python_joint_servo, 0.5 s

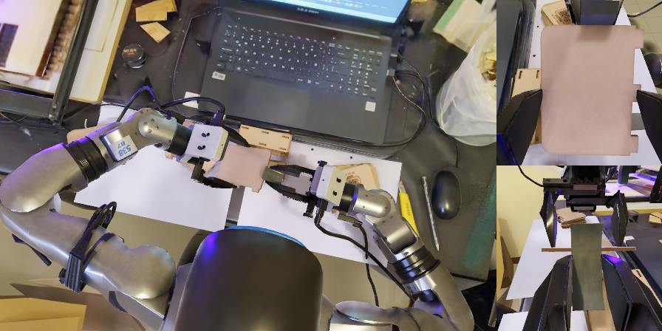R joints -21 -55 33 -24 47 -3 41, 197 -4 123, 9 99 -10, 100 -9 0, 22. L joints -72 88 -81 -19 -61 -4 -47, 207 62 103, -8 -86 -50, -100 8 2, 71. Camera 103 27 761, 16 3 -99, 21 -98 1
right.servo_j([-0.364, -0.962, 0.571, -0.420, 0.829, -0.045, 0.713])
right.gripper.move(0.022)
left.servo_j([-1.256, 1.538, -1.422, -0.333, -1.066, -0.078, -0.816])
left.gripper.move(0.071)

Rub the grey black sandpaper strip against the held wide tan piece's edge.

right.servo_j([-0.360, -0.969, 0.565, -0.425, 0.835, -0.030, 0.705])
right.gripper.move(0.007)
left.servo_j([-1.249, 1.539, -1.423, -0.314, -1.061, -0.094, -0.837])
left.gripper.move(0.056)
